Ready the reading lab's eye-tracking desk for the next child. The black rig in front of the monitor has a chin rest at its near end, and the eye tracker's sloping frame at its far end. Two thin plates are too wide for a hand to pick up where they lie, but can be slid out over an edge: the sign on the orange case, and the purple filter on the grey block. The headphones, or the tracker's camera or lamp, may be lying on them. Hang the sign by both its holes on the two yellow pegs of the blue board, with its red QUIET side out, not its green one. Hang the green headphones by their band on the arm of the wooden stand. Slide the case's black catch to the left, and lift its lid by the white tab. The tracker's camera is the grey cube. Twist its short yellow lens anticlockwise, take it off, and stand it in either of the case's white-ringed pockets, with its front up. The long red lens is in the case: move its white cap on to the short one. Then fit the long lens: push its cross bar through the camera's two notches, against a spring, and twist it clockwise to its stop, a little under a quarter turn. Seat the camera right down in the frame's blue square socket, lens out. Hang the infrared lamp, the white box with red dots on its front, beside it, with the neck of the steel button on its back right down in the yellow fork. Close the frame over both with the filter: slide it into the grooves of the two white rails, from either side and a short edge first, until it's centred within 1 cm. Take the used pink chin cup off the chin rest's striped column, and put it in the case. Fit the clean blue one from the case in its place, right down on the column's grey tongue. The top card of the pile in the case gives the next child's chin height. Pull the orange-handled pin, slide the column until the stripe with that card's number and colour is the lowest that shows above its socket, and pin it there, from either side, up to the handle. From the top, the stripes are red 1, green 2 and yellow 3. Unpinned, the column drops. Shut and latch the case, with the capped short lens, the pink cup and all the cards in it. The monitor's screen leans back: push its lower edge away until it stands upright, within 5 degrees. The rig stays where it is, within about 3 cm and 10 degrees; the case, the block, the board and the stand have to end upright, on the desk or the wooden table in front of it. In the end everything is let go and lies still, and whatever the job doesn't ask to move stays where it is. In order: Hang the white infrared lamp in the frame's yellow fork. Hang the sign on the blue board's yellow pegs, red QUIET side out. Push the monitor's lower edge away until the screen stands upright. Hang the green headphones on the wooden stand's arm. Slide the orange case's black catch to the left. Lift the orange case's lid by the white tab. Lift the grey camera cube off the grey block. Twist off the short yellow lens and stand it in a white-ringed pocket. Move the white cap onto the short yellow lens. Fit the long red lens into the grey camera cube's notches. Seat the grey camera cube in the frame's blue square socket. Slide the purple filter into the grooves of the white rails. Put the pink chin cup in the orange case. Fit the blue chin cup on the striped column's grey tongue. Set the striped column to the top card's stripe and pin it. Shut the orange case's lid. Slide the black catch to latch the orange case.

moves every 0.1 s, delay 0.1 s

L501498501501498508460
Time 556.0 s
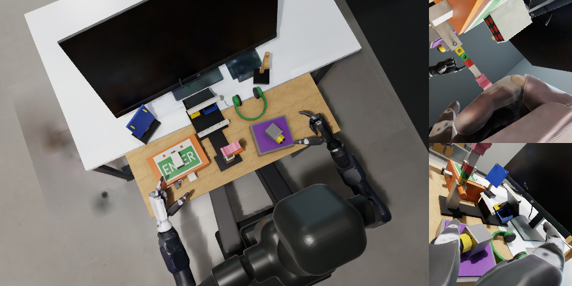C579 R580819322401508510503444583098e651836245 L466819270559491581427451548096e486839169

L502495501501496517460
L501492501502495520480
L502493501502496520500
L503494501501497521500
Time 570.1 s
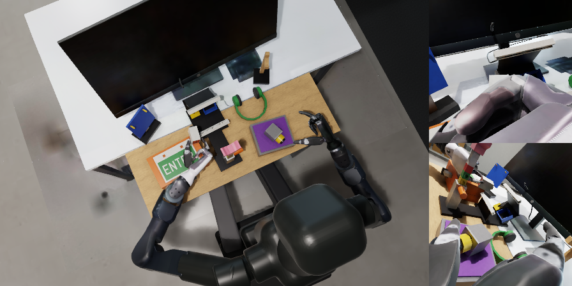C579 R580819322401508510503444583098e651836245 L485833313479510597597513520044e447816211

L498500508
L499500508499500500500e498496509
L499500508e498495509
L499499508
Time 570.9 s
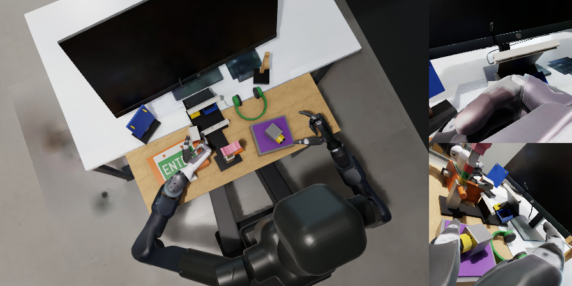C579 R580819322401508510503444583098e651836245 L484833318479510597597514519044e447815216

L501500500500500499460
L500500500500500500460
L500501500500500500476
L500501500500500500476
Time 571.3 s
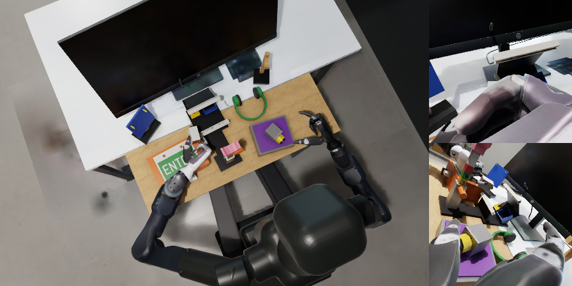C579 R580819322401508510503444583098e651836245 L484833318479510597597513519030e447815216

L500501500500500500476
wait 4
L500495500
L500491500
L497477498499499497490
L495465497499498494490
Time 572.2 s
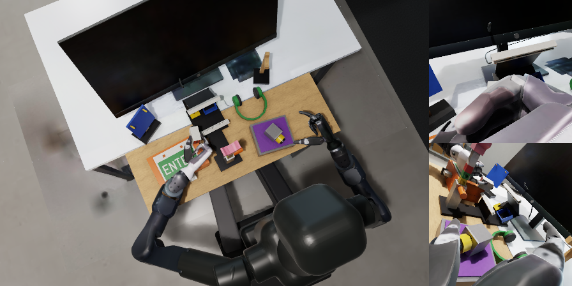C579 R580819322401508510503444583098e651836245 L486832317480512597598512519030e446814216

L488469495499496490490
L485483492497494485490
L484494490495494483490
L484497488494494483490
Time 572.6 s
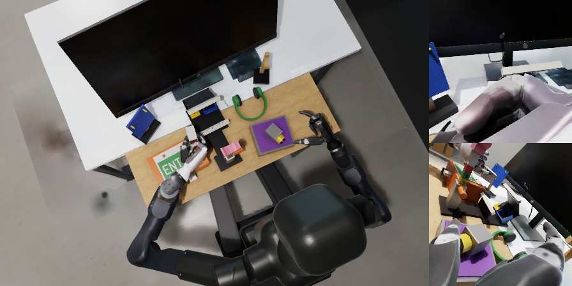C579 R580819322401508510503444583098e651836245 L482823315477520595597495524030e444811213

L484496489494494483490
L485496489495494483490
L485496489495494483490
L485497489494494482490
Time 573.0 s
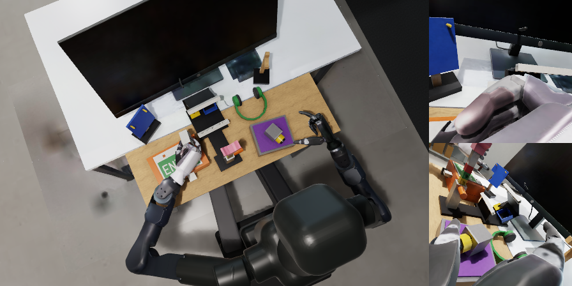C579 R580819322401508510503444583098e651836245 L476822311477534591590473533030e443811207

L485497489494495483490
L486497488495495483490
L487497488495495483490
L489499488494496482490
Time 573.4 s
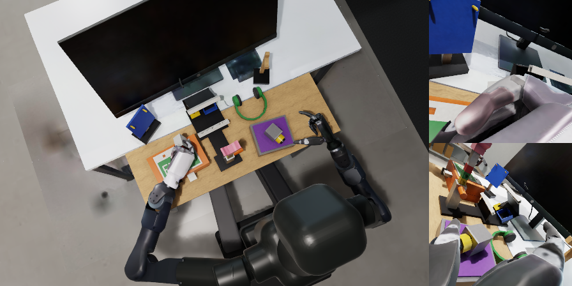C579 R580819322401508510503444583098e651836245 L470822308481548586577453543030e443810202

L489499487494496482490
L490499487495496483490
L491500487495497483490
L492500487495498482490
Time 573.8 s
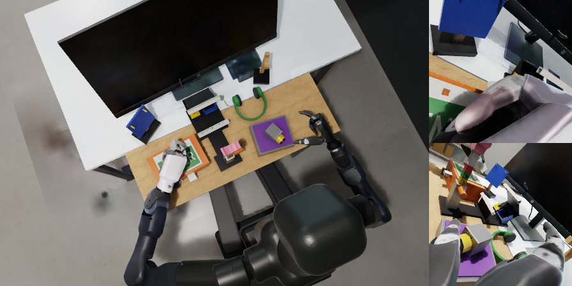C579 R580819322401508510503444583098e651836245 L466822303491559580560439552030e442809196

L492500486495498482490
L491501486494497483490
L492502486494497483490
L492502487495497482490
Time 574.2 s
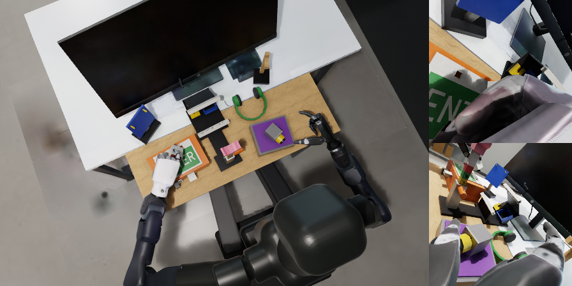C579 R580819322401508510503444583098e651836245 L463823298505565575540429559030e442808191

L491502487495497482490
L492501487495498482490
L492500487495498482490
L493500488495498482490
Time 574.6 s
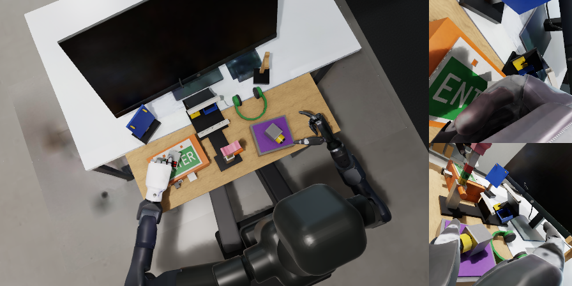C579 R580819322401508510503444583098e651836245 L460824294521568570517427566030e443807187

L493500489495498482490
L494501490495498482490
L495501491496498482490
L496501492496499482490
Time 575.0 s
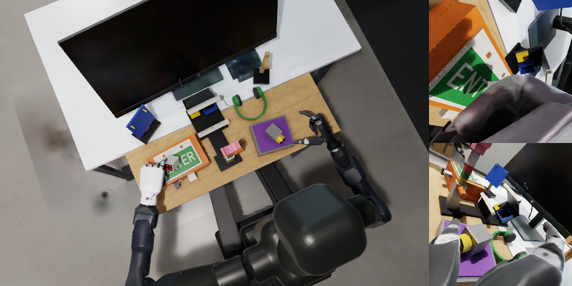C579 R580819322401508510503444583098e651836245 L457825290537565567495430571030e443806183

L496501493496499482490
L496501494497499482490
L497501495498499481490e498496498
L498501495497499481490e498496499
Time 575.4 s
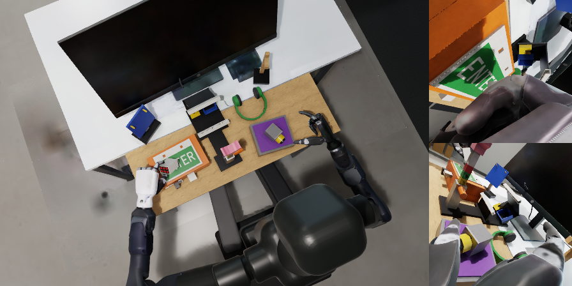C579 R580819322401508510503444583098e651836245 L456826287552556564475438575030e443806182

L499501496497500482490
L499499497498500481490
L499501496498500481490
L499502496498500481490
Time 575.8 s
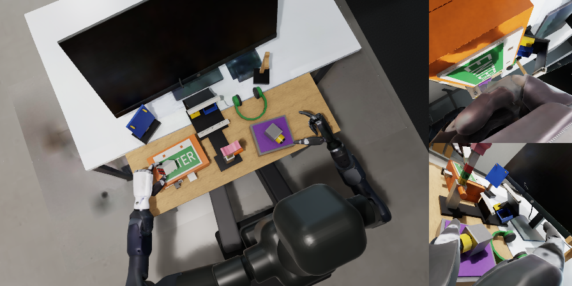C579 R580819322401508510503444583098e651836245 L454827286565543563458451577031e443806181

L500502496497499481490
L500501496497499481490
L500501496498500481490e510515495
L500501496499500481490e513520495
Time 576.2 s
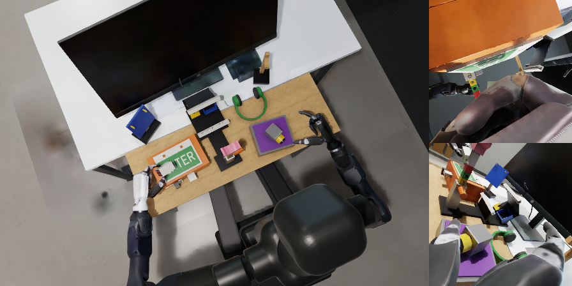C579 R580819322401508510503444583098e651836245 L453829284573528562446469578031e444807181

L499500497499498479490
L499502496498498480490
L499502496498499481490
L499502496497499481490e515519495
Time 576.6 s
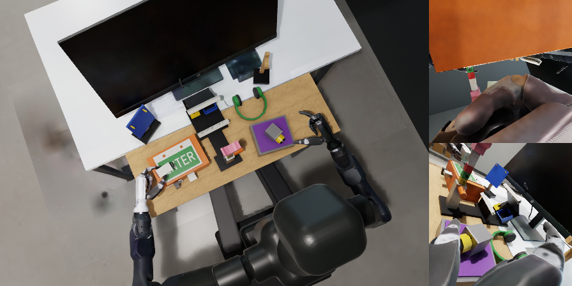C579 R580819322401508510503444583098e651836245 L453830283577507563438488578031e448813179

L500507498498500488490e519524497
L499508499501499493490
L500509499501499496490
L499506499501499497490
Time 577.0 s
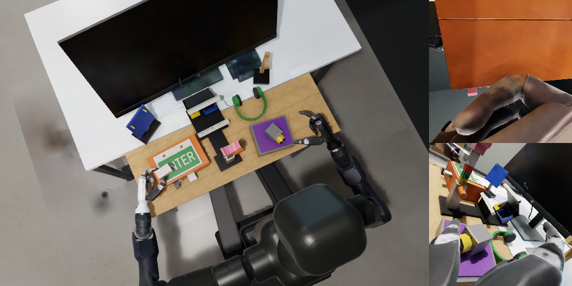C579 R580819322401508510503444583098e651836245 L453834282577498563437501577031e453819179

L500504500501500497490e515517502
Le516518502
L500501501
L500504500
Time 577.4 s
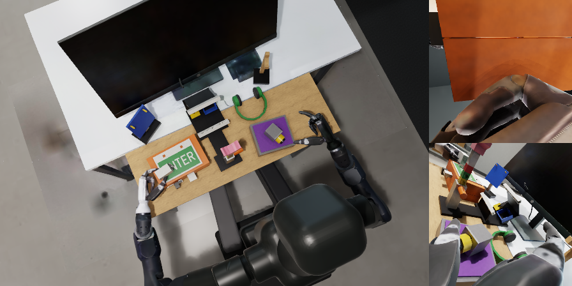C579 R580819322401508510503444583098e651836245 L453836282577495563437503577031e457824179

L500505500
Le512512503
Le511511502
L499496501
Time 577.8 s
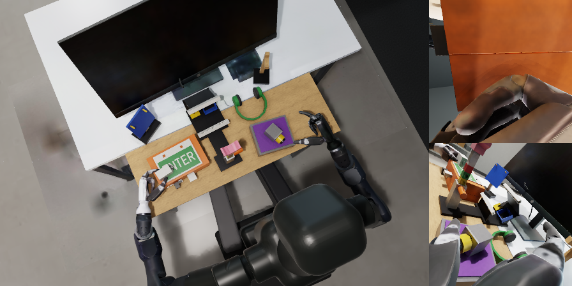C579 R580819322401508510503444583098e651836245 L453839282577496563437503577031e460827180

L500497500
L500497499
L500498500
hold
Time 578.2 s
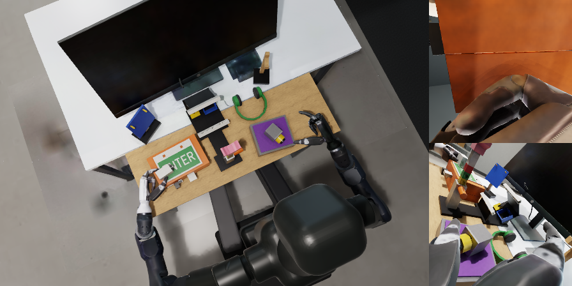C579 R580819322401508510503444583098e651836245 L453838282577494563437503577031e461828180

hold
hold
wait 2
L500500500500500500524
L500500500500500500524
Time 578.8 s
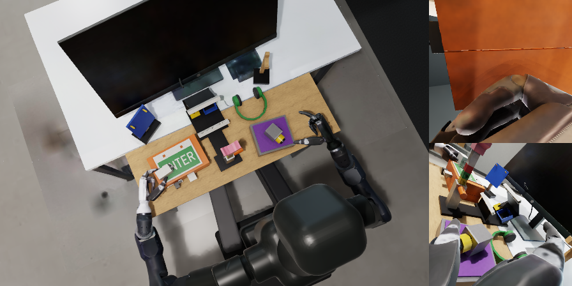C579 R580819322401508510503444583098e651836245 L453838282577494563437503577031e461828180

L500500500500500500517
hold
hold
hold
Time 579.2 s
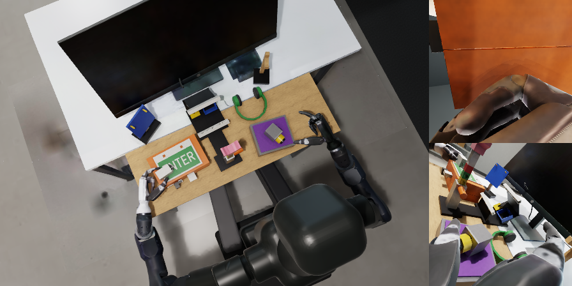C579 R580819322401508510503444583098e651836245 L453838282577494564436503577041e461828180

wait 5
L499500499497500505500
L499500499494499511500
L497499498492499513500
L497498497491499513500
L496499498491499513500e491488494
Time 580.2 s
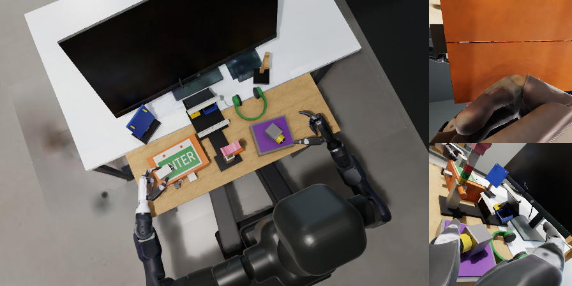C579 R580819322401508510503444583098e651836245 L453838282576510564436500577041e458825178

L498499498491500513500e491488495
L497498498492500512500
L497497498492500513500
L497498499495499508500
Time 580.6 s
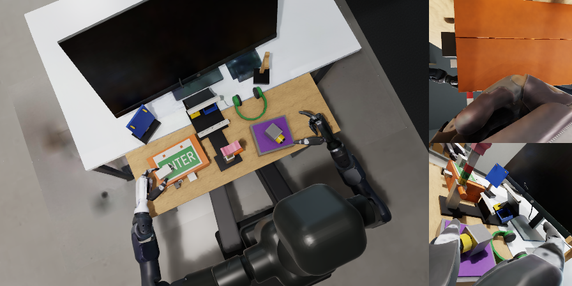C579 R580819322401508510503444583098e651836245 L452838281572531562436498576041e455820177

L500497500
hold
hold
hold
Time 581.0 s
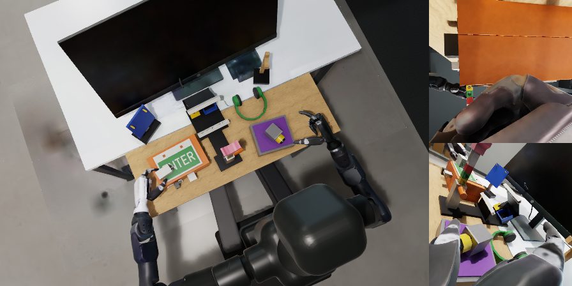C579 R580819322401508510503444583098e651836245 L451837281571536561436497576041e453818176

hold
hold
hold
L499501500500500500460
L499501500500500500460
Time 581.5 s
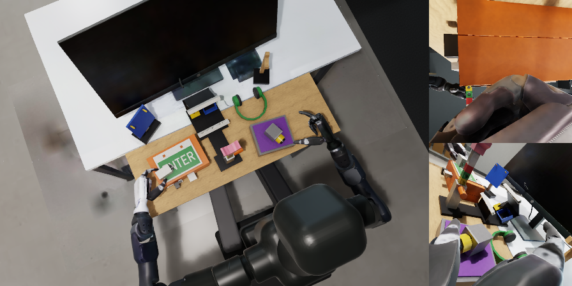C579 R580819322401508510503444583098e651836245 L451837281570537561435497576036e453818176

L500500500500501500475
L501500500500501500475
L500500500500500500475
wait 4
L500496500
L500491500
L502477503501501503490
L505464506503502506490
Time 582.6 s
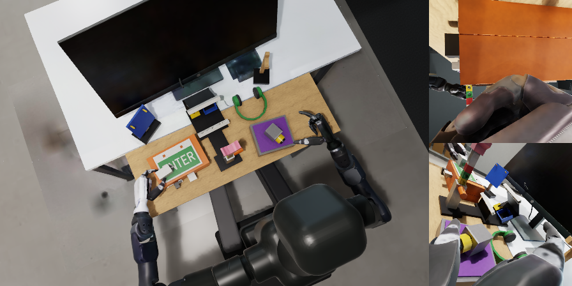C579 R580819322401508510503444583098e651836245 L452836281570538560435498576031e452817176

L510467511506504513490
L513478515507504518490e489490510
L516486516506505518490e491493513
L518489516506506518490
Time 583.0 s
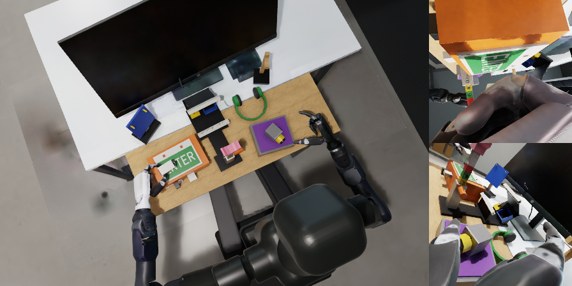C579 R580819322401508510503444583098e651836245 L455827285565547560441482579031e449813178

L516487516507505519490
L516486517507505518490
L518486517507506518490
L517486517507506518490
